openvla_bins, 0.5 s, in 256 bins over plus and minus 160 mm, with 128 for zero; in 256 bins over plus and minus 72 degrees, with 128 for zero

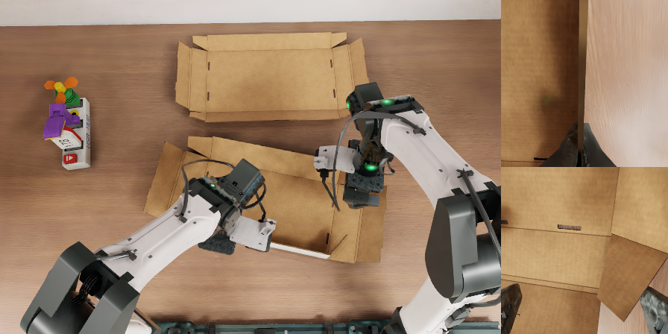R 221 39 856, -1 49 87, 20 -85 48, 90. L -55 139 853, 0 34 94, -22 92 -33, 3. Camera 886, -1 -35 -94

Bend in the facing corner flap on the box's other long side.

149 112 107 134 122 133 242 128 128 128 128 128 128 0
